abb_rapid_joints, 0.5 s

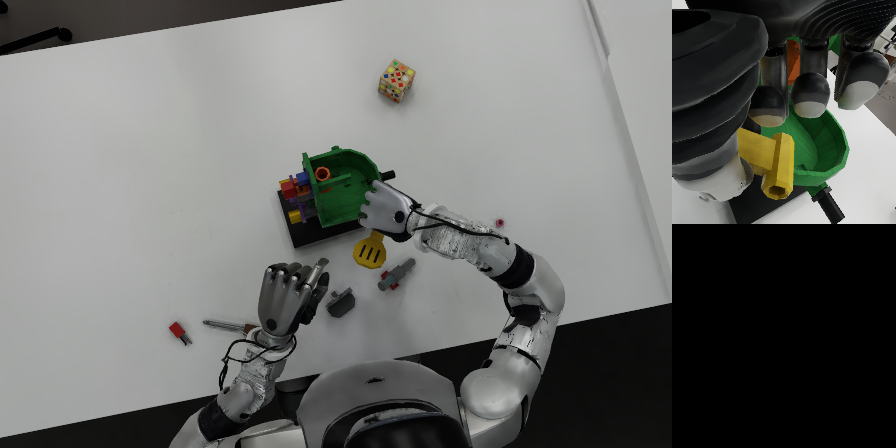R joints -46 -52 29 -21 -31 -18 62, 300 -71 168, 19 -17 -97, -53 -85 4, 21, tips -8 -81 132, -9 -115 132, 2 -77 89, 16 -82 84, 33 -86 75. L joints 10 49 -29 -59 43 23 17, 226 40 225, 53 -76 -37, 51 -6 86, 25, tips -5 77 133, -7 115 132, 3 80 84, 18 83 80, 32 84 73. Camera 136 38 864, 24 -4 -97, -17 -99 0
T_ROB_R: MoveAbsJ [-46.4,-51.9,28.6,-20.7,-31.4,-17.9,62.3], vmax, fine, tool0;
T_ROB_R: g_MoveTo 21.4;
T_ROB_R: Set_thumb [-7.5,-81.0,131.7];
T_ROB_R: Set_index [-9.0,-115.5,131.6];
T_ROB_R: Set_middle [2.3,-77.4,89.0];
T_ROB_R: Set_ring [16.2,-81.6,83.8];
T_ROB_R: Set_little [32.9,-86.5,74.9];
T_ROB_L: MoveAbsJ [10.2,48.6,-29.3,-58.7,43.5,23.1,17.4], vmax, fine, tool0;
T_ROB_L: g_MoveTo 24.6;
T_ROB_L: Set_thumb [-5.2,76.9,133.4];
T_ROB_L: Set_index [-6.7,114.8,132.1];
T_ROB_L: Set_middle [3.4,79.6,83.9];
T_ROB_L: Set_ring [17.8,83.0,80.2];
T_ROB_L: Set_little [32.0,83.8,73.4];

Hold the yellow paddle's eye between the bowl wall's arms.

T_ROB_R: MoveAbsJ [-57.1,-38.0,35.7,-18.6,-30.1,-13.3,68.3], vmax, fine, tool0;
T_ROB_R: g_MoveTo 4.8;
T_ROB_R: Set_thumb [-7.6,-80.8,131.8];
T_ROB_R: Set_ring [16.1,-81.6,83.7];
T_ROB_L: MoveAbsJ [37.5,69.3,6.6,-44.0,13.0,-17.9,33.4], vmax, fine, tool0;
T_ROB_L: g_MoveTo 22.3;
T_ROB_L: Set_ring [17.8,83.0,80.1];
